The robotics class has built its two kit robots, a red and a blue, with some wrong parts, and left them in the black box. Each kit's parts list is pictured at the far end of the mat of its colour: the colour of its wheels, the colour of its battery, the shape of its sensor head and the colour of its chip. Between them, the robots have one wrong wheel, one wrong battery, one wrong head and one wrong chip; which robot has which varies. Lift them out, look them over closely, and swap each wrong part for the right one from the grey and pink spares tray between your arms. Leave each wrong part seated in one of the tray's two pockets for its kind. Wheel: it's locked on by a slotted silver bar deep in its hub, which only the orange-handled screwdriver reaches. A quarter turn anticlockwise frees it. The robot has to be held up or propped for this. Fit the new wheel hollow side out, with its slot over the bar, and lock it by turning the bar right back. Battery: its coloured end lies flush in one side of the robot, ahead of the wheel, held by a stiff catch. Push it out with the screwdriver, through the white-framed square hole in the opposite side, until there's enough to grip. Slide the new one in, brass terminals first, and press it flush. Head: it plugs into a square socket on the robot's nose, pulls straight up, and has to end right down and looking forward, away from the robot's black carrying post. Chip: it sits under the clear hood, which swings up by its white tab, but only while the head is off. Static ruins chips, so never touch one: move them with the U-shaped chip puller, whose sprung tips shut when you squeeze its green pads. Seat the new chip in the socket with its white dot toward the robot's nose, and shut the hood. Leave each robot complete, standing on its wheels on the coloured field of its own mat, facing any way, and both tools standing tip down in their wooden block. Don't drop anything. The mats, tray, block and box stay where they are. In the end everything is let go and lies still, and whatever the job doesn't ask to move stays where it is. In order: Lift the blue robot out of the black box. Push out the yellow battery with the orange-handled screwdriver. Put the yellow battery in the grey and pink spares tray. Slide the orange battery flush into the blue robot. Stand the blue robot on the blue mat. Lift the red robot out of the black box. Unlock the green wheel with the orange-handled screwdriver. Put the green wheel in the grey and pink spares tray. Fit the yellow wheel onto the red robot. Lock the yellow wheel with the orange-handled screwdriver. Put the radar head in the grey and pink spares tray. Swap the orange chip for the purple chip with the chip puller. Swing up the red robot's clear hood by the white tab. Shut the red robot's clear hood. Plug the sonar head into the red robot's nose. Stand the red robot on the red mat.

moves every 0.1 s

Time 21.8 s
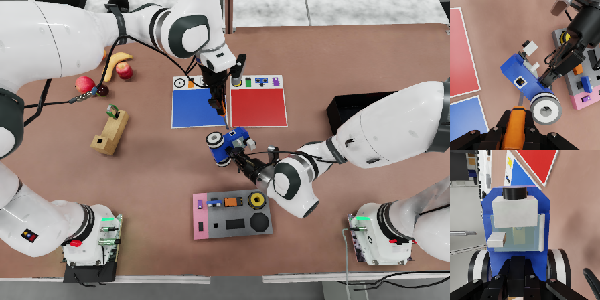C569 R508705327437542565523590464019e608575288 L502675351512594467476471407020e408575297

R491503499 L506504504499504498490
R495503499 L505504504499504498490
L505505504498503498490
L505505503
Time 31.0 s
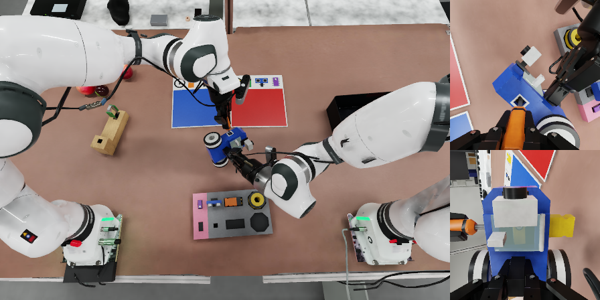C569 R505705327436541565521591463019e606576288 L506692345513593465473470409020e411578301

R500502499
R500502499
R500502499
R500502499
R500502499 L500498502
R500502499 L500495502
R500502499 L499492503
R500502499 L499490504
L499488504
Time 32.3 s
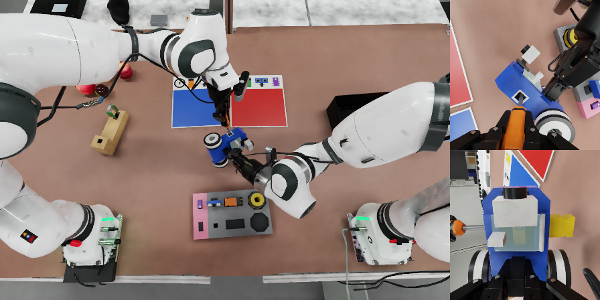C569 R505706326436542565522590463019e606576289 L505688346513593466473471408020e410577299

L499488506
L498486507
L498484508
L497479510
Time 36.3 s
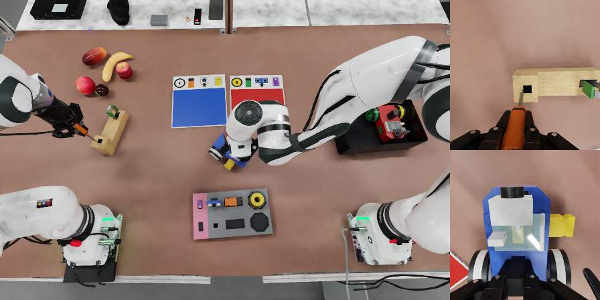C569 R508721338485598513439502421019e609585308 L375690339509600497525501597020e389566236

R495502498499502501490 L502501509
R497502499 L502500509
R498501499 L502500508
L501500507
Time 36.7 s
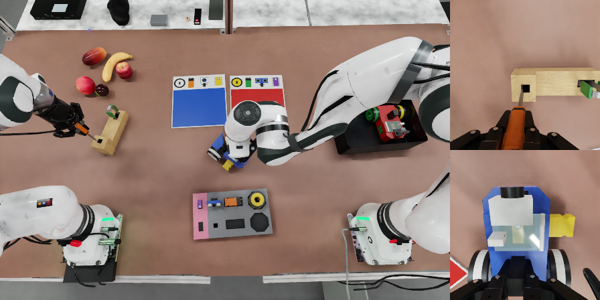C569 R507721338485598513438500422019e608586309 L376691340509600498524500597020e389566237

L500500506
L500500505
L500500504
hold
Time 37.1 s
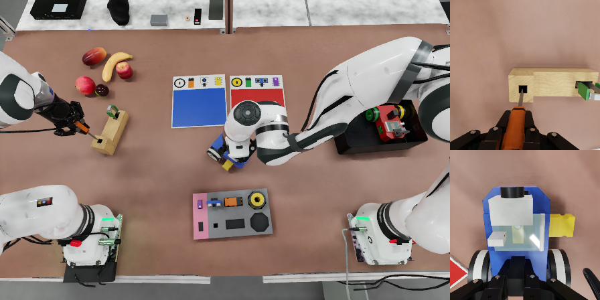C569 R507721338485598513438500422019e608586309 L376691341509600497523501597020e389566239

hold
hold
hold
hold
hold
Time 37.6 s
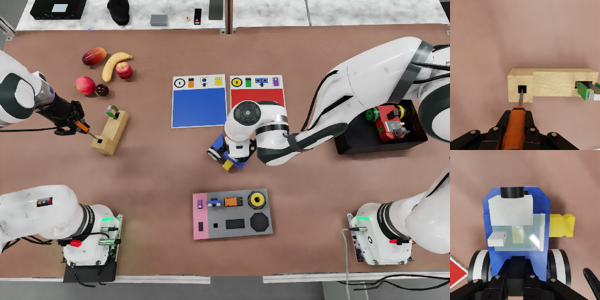C569 R507721338485598513438500422019e608586309 L376691342510599497523501597020e389565240

hold
hold
hold
hold
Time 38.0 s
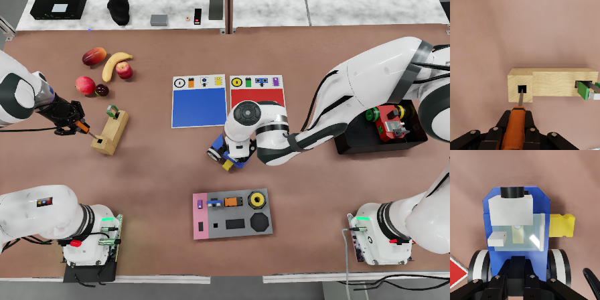C569 R507721338485598513438500422019e608586309 L376691342510599497523501597020e389565240

R501499500500500500523 L501503498
R501499500500500500523 L501507497
R501499500500500500523 L501510497
R503500499500500500515 L501512497
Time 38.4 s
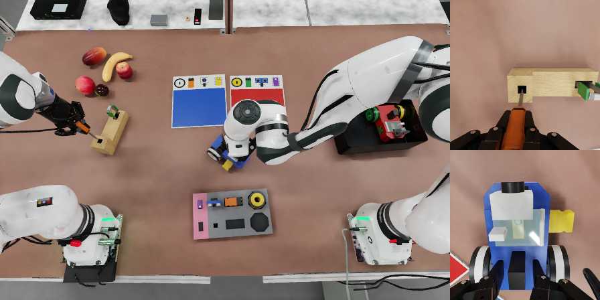C569 R506720339484598513437500422041e608586309 L376692341510599497523500597020e389565240

R505503497 L501512497
R505505496 L502512498
R505505496 L502511499
R505505496 L502511499
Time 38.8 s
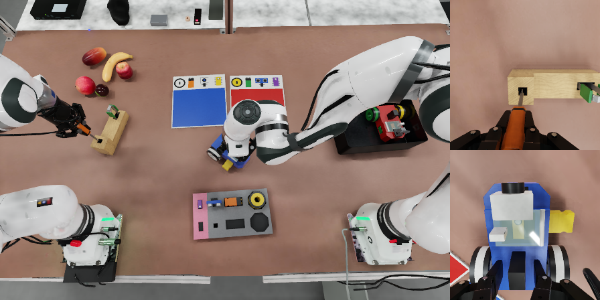C569 R506720338484598513438501422042e608586309 L376694341510600498523500597020e389565240

R506496496 L502511500
R505487496 L503511500
R506475497 L503510500
R507467496 L503508499
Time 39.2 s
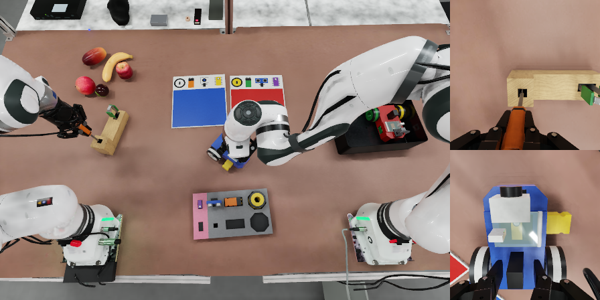C569 R506718337484598514438500422042e609584307 L375695341510600498523500597020e389565242

R512461495 L503506499
R516459495499501498500 L503506499
R527454497496511498500 L503506499
R537450498494521498500 L503506499
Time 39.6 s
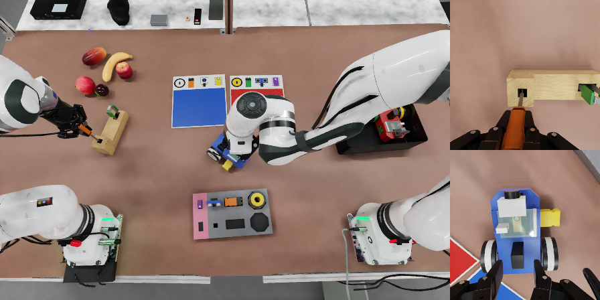C569 R509707336484598512432498426042e615578301 L376695341510599498523500597020e389565242

R551444502492533498500 L503505499
R561439504491542497500 L502504499
R567436504491548496500 L502502500
R568435503492552496500
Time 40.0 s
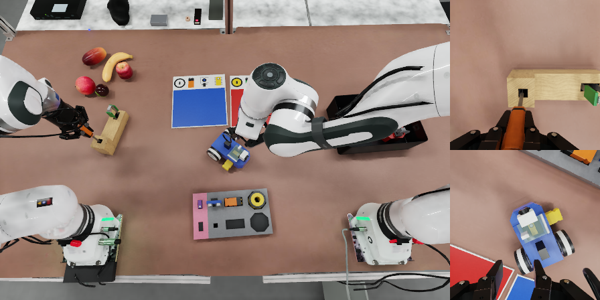C569 R524690338491599506409494460042e624568286 L376697341510599497524501597020e388564243

R565436502494551496500
R561439501495550496500 L500498501
R552447500495544496500 L500498501
R544454500495538497500 L500498501
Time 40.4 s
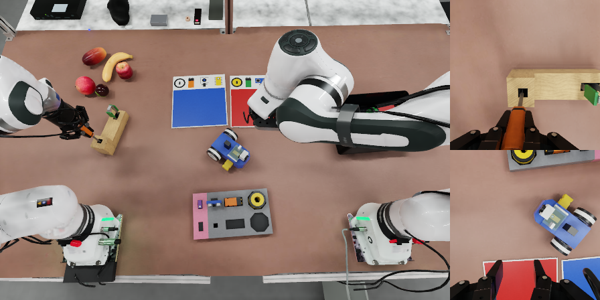C569 R540675339498600504400498504042e629564267 L376697341510599497524501597020e388564244

R530467500496529499500 L500498501
R520476499496521500500 L500498501
R509486498497513501500 L500498501
R502491497497507501500 L500498501
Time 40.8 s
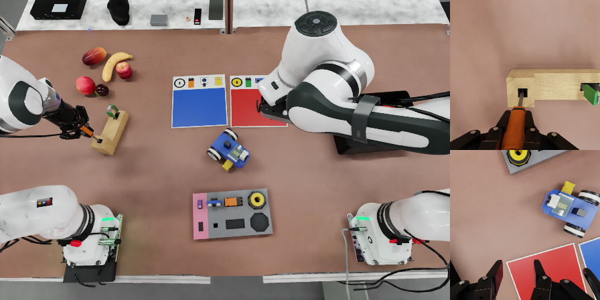C569 R549667340502600502404501529042e631563259 L376697341510599497524500597020e388564244

R498494497498503502500
R497495496498502502500
R497495497498502502500
R497495497498501502500
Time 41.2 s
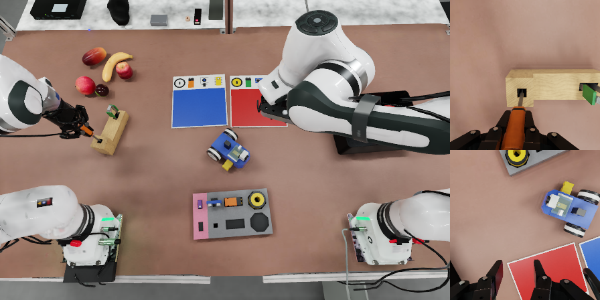C569 R549667339501600501405501531042e631563258 L376697341510599497524500597020e388564244

R498495498
R498495499
R498496499
R498497500
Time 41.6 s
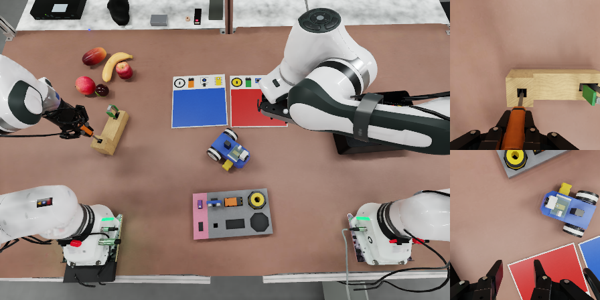C569 R549666339500600500405500532042e631564258 L376697341510599497523500597020e388564244

R498498500
hold
hold
hold
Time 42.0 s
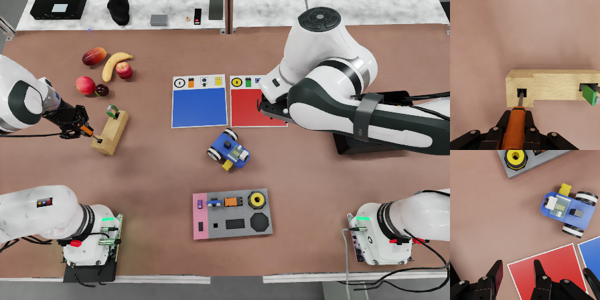C569 R549665339500600500405500531042e631564257 L376697341510599497523500597020e388564244

hold
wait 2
L500508499
L500517499
L500528499
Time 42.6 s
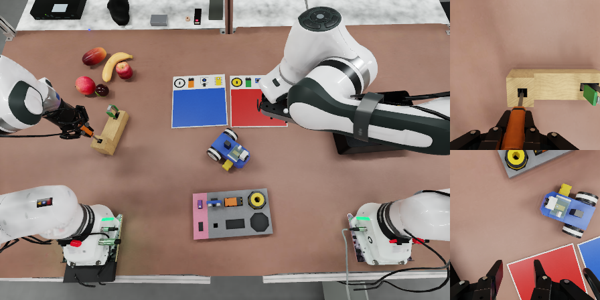C569 R549665339500600500405500531042e631564257 L376698341510600497523500597020e388564245

L501539499
L501541500
L501539500
L501532501
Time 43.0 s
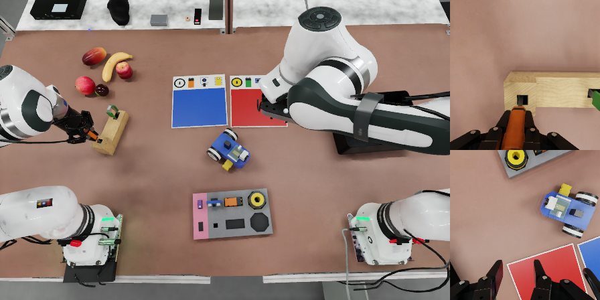C569 R549665339500600500405500531042e631564257 L377706340509600498522500598020e386563251

L500525502
L500521501
L500518502
L499514502
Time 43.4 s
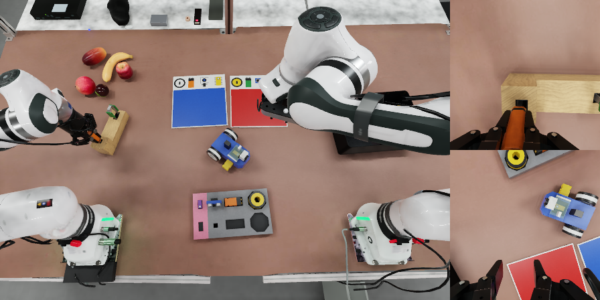C569 R549665339500600500405500531042e631564257 L377710340509600497521501598020e385562257

L499512501
L499510501500502499521
L499509501500503499521
L499508501500503499521
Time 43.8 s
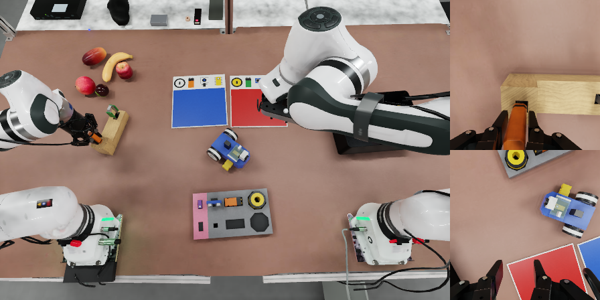C569 R549665339500600500405500531042e631564257 L377711340509599497521501598028e385562258

L499508502501503499513
L499508501
L499506501
L499504499
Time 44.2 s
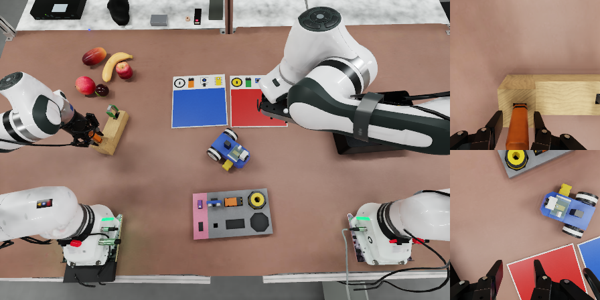C569 R549665339500600500405500531042e631564258 L377713341510599497524501597041e384562260

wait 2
L499498501
L499498501
L499498501
L499498500
L500498500
L500498500
L500498500
L500498500
hold
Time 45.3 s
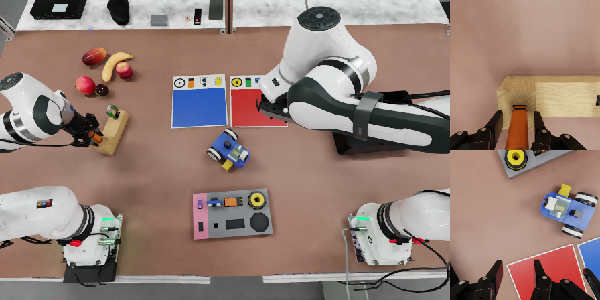C569 R549665339500600500405500531042e631564258 L376713341510599497524500597041e384562261

hold
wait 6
L501500498
L501500498
L501500498
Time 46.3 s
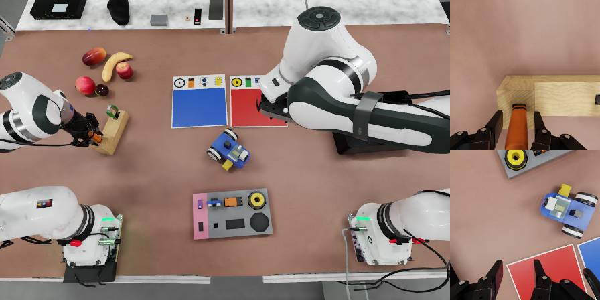C569 R549665339500600500405500531042e631564258 L376713341510599497524500597041e384562261

hold
hold
hold
L499492499
L498484500
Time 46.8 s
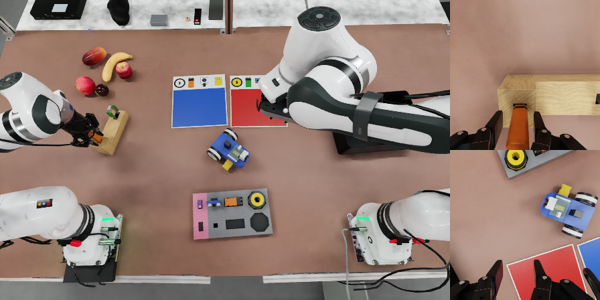C569 R549665339500600500405500531042e631564258 L377713341510599497524501597041e384562261

L497474501
L495466502
L492461503
L490460503
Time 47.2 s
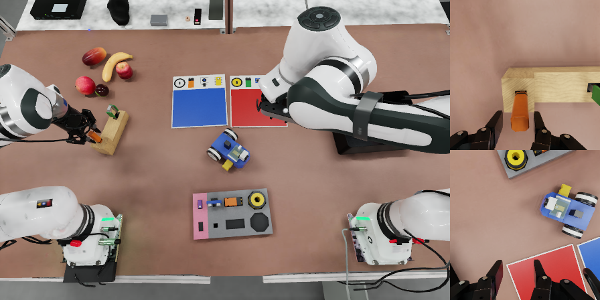C569 R549665339500600500405500531042e631564258 L378705341513599497525500597041e386563252

L488460503500499503500
L487460503499499504500
L501459501500505504500
L515458499501510504500
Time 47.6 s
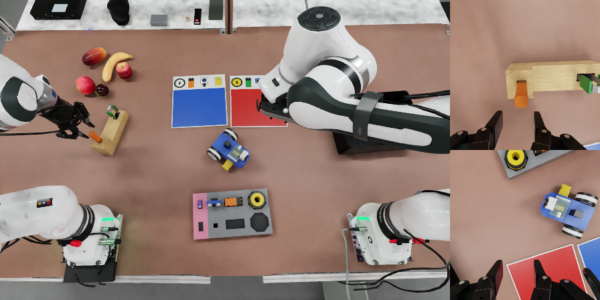C569 R549665339500600500405500531042e631564258 L379692341514599497528499596041e388566239

L540464500503519504500
L561471501504526505500
L576481505505530505500
L584489509505532504500
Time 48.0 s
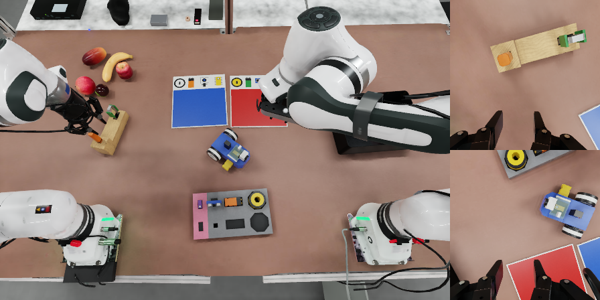C569 R549665339500600500405500531042e631564258 L394684340511599498547496588041e387569230

L587496513504532502500
L588500518504532501500
L590504522503532501500
L593507524502532501500
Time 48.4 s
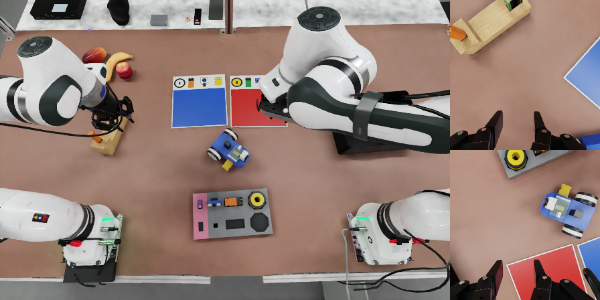C569 R549665339500600500405500531042e631564258 L422680341508600502577493564041e383567233

L596509520501533501500
L598511516501533501500
L598511506501534501500
L596511497502535501500
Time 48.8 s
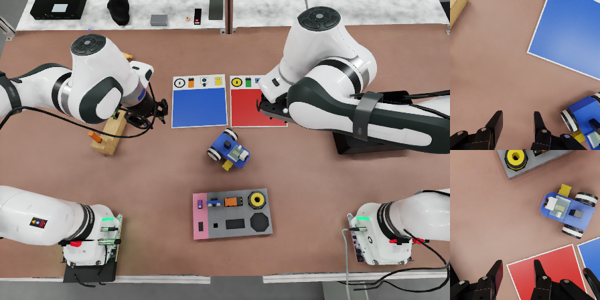C569 R549665339500600500405500531042e631564258 L449680341508600503593492534041e386564246

L591510484503535502500
L587509474503535502500
L584511465504535503500
L581512460504535502500
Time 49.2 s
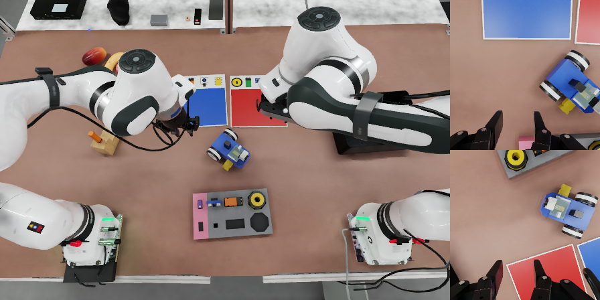C569 R549665339500600500405500531042e631564258 L473681330507600504600493500041e389563254

L580525461504536502500
L578536463503537502500
L570556474502537502500
L565572482500535501500
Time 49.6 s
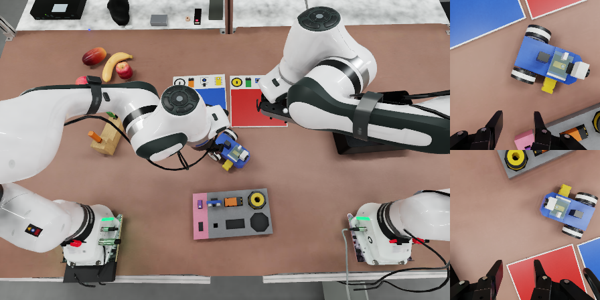C569 R549665339500600500405500531042e631564258 L490689319504599510593501462041e395564263

L555576490498530500500
L548575493496524499500
L540565495495516499500
L534554497496510498500
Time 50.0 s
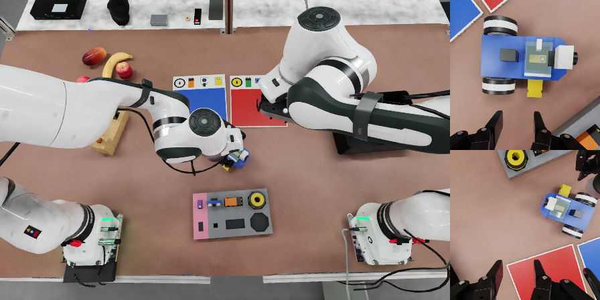C569 R549665339500600500405500531042e631564258 L499708317503600509580503440041e405569284

L528542499497505498500
L524533499498502497500
L520522499499500497500
L518514498499499497500
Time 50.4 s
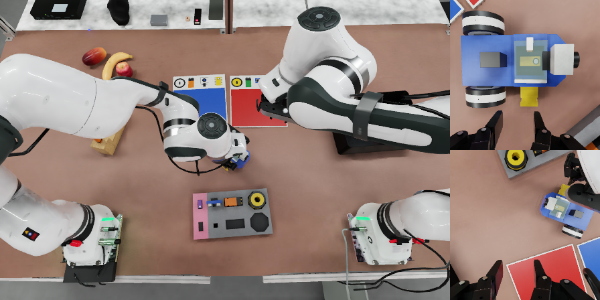C569 R549665339500600500405500531042e631564258 L501716318503600507577502437041e410573292

L517509498500499497500
L516507498500499497500
L515508498500499497500
L514508498499499497500
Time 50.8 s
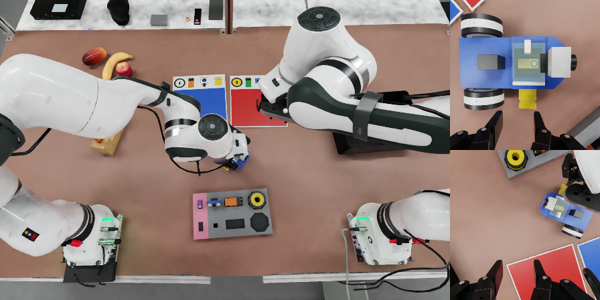C569 R549665339500600500405500531042e631564258 L502716318504600508577502437041e410574292

L512508497
L509508498
L506506499
L503502500
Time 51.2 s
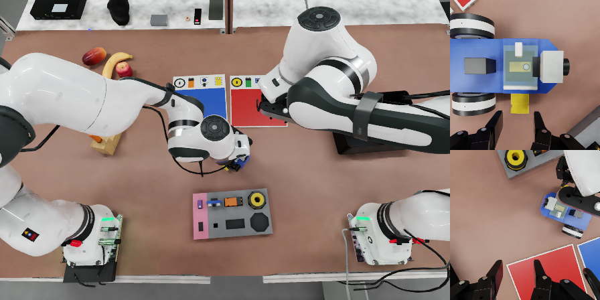C569 R549665339500600500405500531042e631564258 L505718317506600506578499437041e412576295

hold
L499497501
L498497501
L497497501
L497497501
L497497501
L497497500
L497497500
L497497500
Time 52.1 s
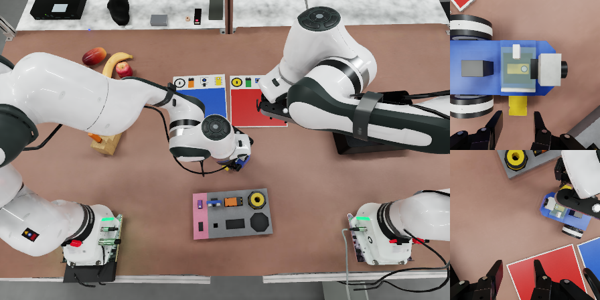C569 R549665339500600500405500531042e631564258 L506718317506600506578499437041e413576296

L497498500
L497499500
L496500499
L496500499
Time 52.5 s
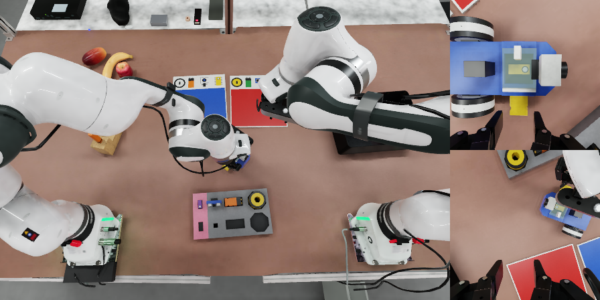C569 R549665339500600500405500531042e631564258 L506718317506600506578499437041e412576295

L497500499
hold
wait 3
L501508500
L501515501499499500500
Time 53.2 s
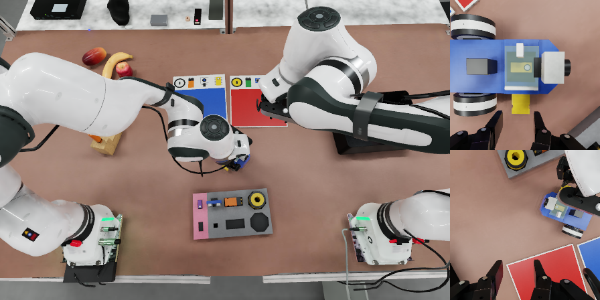C569 R549665339500600500405500531042e631564258 L505718317506600507578500437041e412576295

L502524501
L504533502
L507534501
L508532499
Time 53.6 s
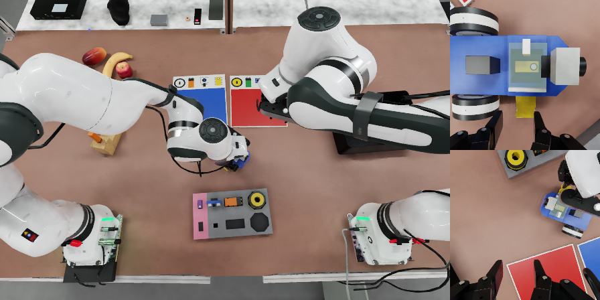C569 R549665339500600500405500531042e631564258 L503723318505600507578500438041e413577297

L510524498
L511516500
L512511501
L512508502
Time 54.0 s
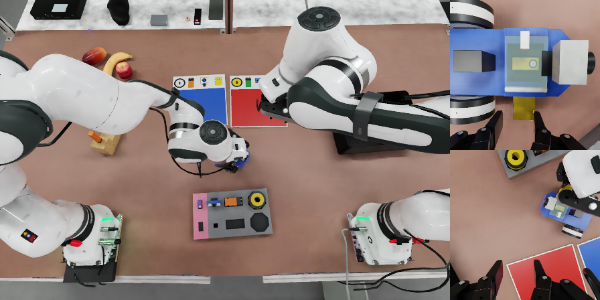C569 R549665339500600500405500531042e631564258 L503726317505600506578500438041e415579299

L511508502
L510509502
L509509501
L507508500
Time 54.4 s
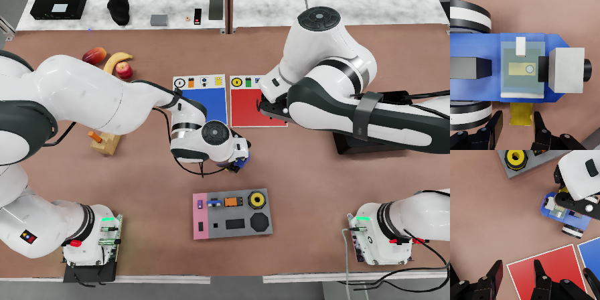C569 R549665339500600500405500531042e631564258 L505727318505600506578500438041e416580300

L504505500
L502502500
hold
L499497501
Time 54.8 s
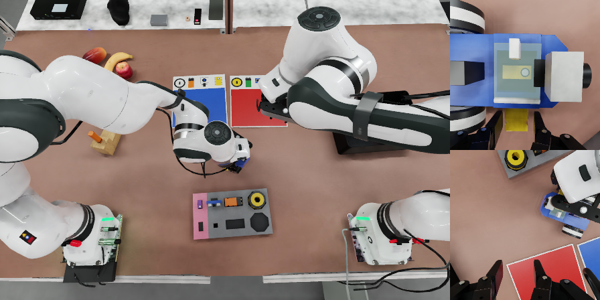C569 R549665339500600500405500531042e631564258 L506729318506600505579499438041e418582301

L498497500
L498497500
L497497500
L497497500
L497497500
L497497500
L497497500
L497497500501500500460
L497498499500500500460
L497499499500500500460
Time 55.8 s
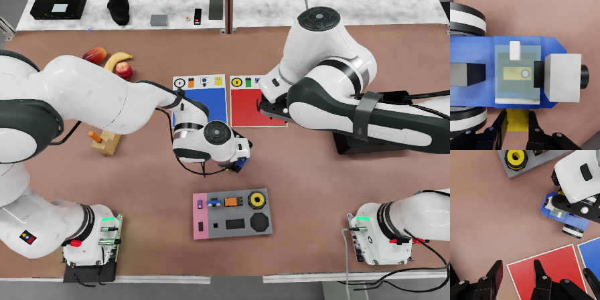C569 R549665339500600500405500531042e631564258 L506728318506600506578499438029e417581300

L497500499500500500471
L498500499500500500471
L498500499500500500471
hold
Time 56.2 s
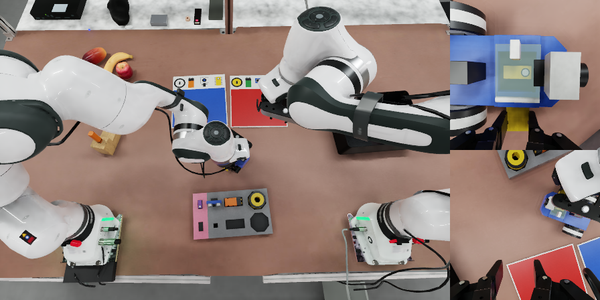C569 R549665339500600500405500531042e631564258 L506728318506600506578499438029e417581300

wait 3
L499501499
L498501498
L498501496
L497501495
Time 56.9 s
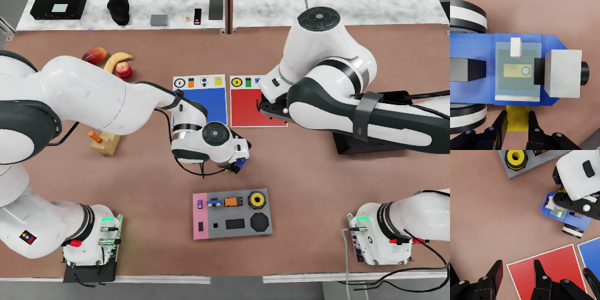C569 R549665339500600500405500531042e631564258 L505728317506600506578499438029e417581300

L497502495
L497502494
L495501492
L494501490
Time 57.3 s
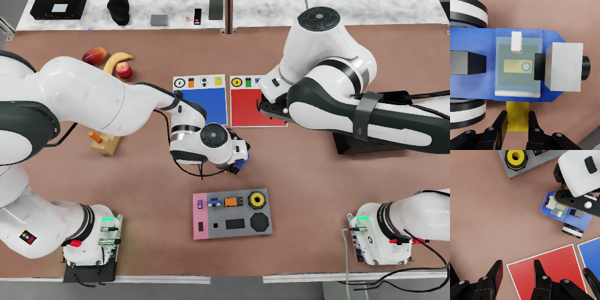C569 R549665339500600500405500531042e631564258 L504728316506600506579499438028e417580299

L492501487
L491501485
L490501484
L490501483
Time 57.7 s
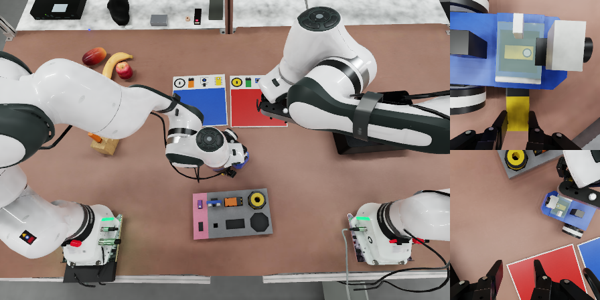C569 R549665339500600500405500531042e631564258 L501729313506600506579499438028e416579298

L491500485
L494499486
L499498491
L502497494
